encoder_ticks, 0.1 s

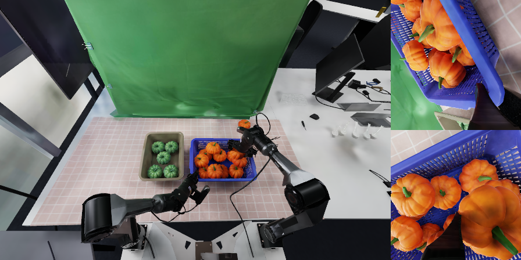R joints 18 95 -78 -2 65 42, 346 -189 147, 20 3 -98, -38 -92 -10, 75. L joints -68 83 -36 73 32 1, 225 43 92, 66 -28 -70, -52 50 -69, 18. Camera -68 57 852, 62 -3 -78, -1 -100 3
2253,3130,1157,2026,2793,2530,75,1276,2996,1636,2875,2411,2056,18

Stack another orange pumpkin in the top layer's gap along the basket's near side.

2290,3089,1220,2020,2789,2599,69,1276,2996,1636,2875,2411,2056,13
